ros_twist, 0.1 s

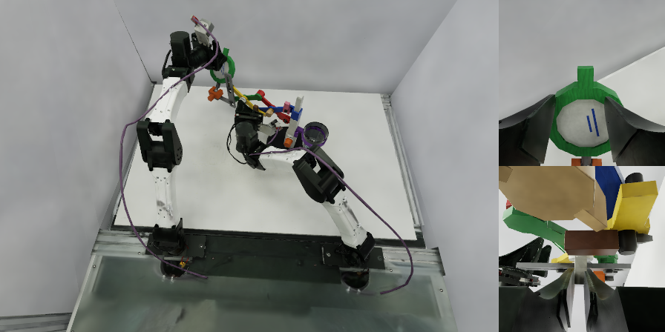R 496 109 186, 100 -7 1, 1 1 -100, 12. L 648 206 284, 84 -52 -18, -51 -86 7, 54. Camera -159 42 930, 47 3 -88, 6 -100 0

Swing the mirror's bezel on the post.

right_twist: {linear: {x: 0.000, y: 0.000, z: 0.000}, angular: {x: 0.00, y: 0.00, z: 0.00}}
right_gripper: {position: 0.000}
left_twist: {linear: {x: 0.024, y: -0.019, z: -0.026}, angular: {x: 0.01, y: 0.03, z: -0.04}}
left_gripper: {position: 0.054}
